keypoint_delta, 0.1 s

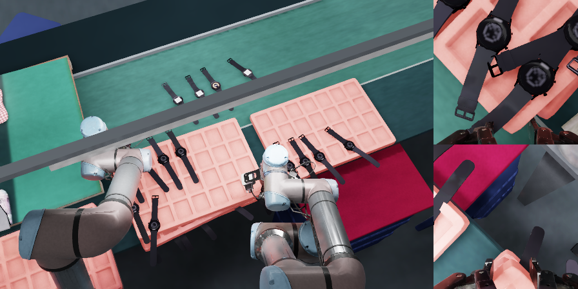R 182 1553 592, -1 100 1, -41 1 -91, 49. L -384 1547 715, 3 100 10, -40 10 -91, 44. Camera 1622, 0 89 45, 100 0 0

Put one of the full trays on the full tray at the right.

R500469502483500464515500536 L501468501516497536485504466
